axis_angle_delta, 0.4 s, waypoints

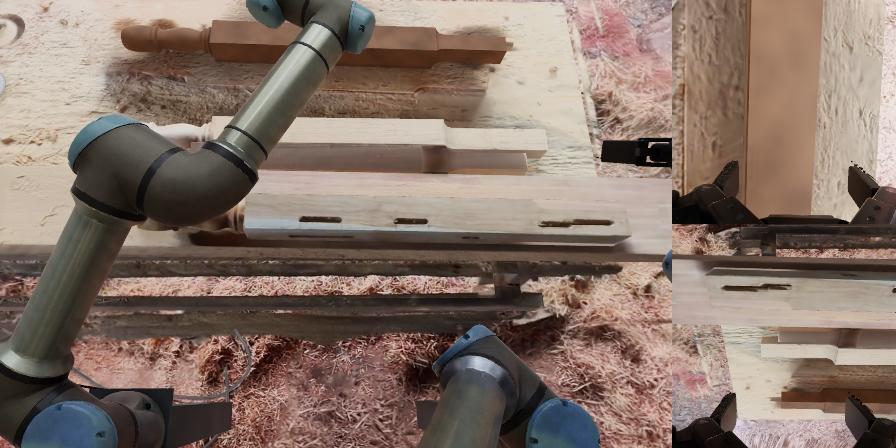R 377 -438 426, 49 0 -87, 1 100 0, 87. L 881 18 107, 24 -1 -97, 97 -1 24, 88. Camera 65 -20 1008, 33 -1 -94, -1 -100 1

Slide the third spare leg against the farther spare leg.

right gripper: 8.7
left position: 0.0 0.1 -2.7; rotation: -0.06 1.00 0.00 0.6
